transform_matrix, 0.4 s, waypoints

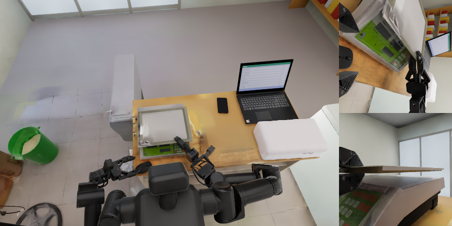R 383 -79 135, 82 57 -3, -3 -1 -100, 9. L 267 169 104, 37 -82 -43, -91 -41 0, 68. Camera -98 -18 1207, 53 -3 -85, -9 -100 -3
right matrix: 0.571 -0.028 0.821 0.383 -0.821 -0.012 0.571 -0.079 -0.006 -1.000 -0.030 0.135; gripper: 0.009
left matrix: 0.174 -0.911 0.374 0.267 -0.388 -0.412 -0.824 0.169 0.905 -0.002 -0.425 0.104; gripper: 0.068

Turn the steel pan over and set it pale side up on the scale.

right matrix: 0.565 -0.005 0.825 0.377 -0.825 0.001 0.565 -0.067 -0.004 -1.000 -0.004 0.116; gripper: 0.000
left matrix: 0.174 -0.910 0.375 0.267 -0.387 -0.414 -0.824 0.169 0.905 -0.001 -0.425 0.104; gripper: 0.069
